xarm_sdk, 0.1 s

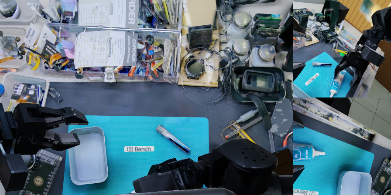R 174 -15 75, -13 44 -89, 97 26 -1, 64. L 292 143 242, 5 -84 -54, -61 40 -68, 45. Camera 132 16 1118, 24 -1 -97, -5 -100 0
right.set_servo_cartesian([174.5, -14.6, 74.8, -179.1, -27.5, 104.7])
right.set_gripper_position(506)
left.set_servo_cartesian([292.2, 143.0, 242.3, -128.5, -29.6, -155.1])
left.set_gripper_position(357)

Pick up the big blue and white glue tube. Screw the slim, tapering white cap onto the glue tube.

right.set_servo_cartesian([180.3, -14.9, 103.7, -180.1, -27.6, 105.0])
right.set_gripper_position(509)
left.set_servo_cartesian([292.3, 143.1, 242.3, -128.5, -29.6, -155.1])
left.set_gripper_position(362)
